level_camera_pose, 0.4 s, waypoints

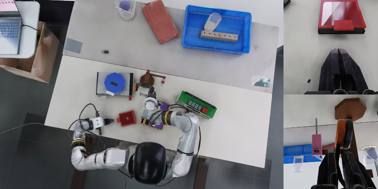R 57 1198 214, 14 74 66, -97 -4 25, 7. L -157 1321 76, 88 43 21, 24 0 -97, 0. Camera 1333, 0 99 16, 100 0 0
R514800304514574566403496525007 L461830269588543521524500403000

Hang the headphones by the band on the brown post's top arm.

R515800306515571569402500521000
